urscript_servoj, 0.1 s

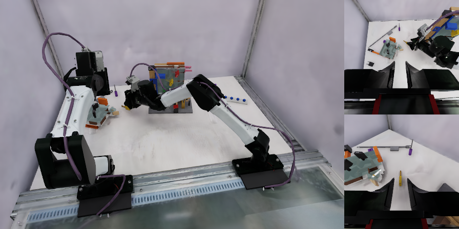R joints 49 148 109 26 7 2, 477 209 67, 73 64 -23, 66 -75 0, 38. L joints -3 49 54 -32 0 0, 288 291 268, 90 -4 -44, -4 -100 0, 30. Camera -472 137 727, 76 -14 -63, -17 -98 0
servoj([0.8568, 2.5852, 1.9042, 0.4469, 0.1229, 0.0284]) # right
rq_move(145) # right
servoj([-0.0498, 0.8515, 0.9474, -0.5514, -0.0014, -0.0064]) # left
rq_move(169) # left

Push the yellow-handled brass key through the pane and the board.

servoj([0.8583, 2.6050, 1.9240, 0.4382, 0.1234, 0.0314]) # right
